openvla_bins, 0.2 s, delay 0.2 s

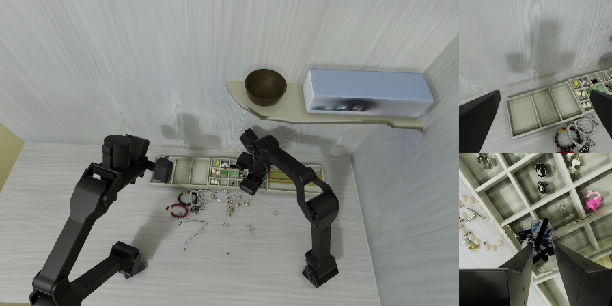R 109 102 1022, 0 51 86, 54 -73 43, 22. L -229 2 785, 24 -35 91, 94 31 -14, 86. Camera 986, 2 -49 -87

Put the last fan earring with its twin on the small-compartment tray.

130 123 111 128 128 128 178 128 128 128 128 128 128 255
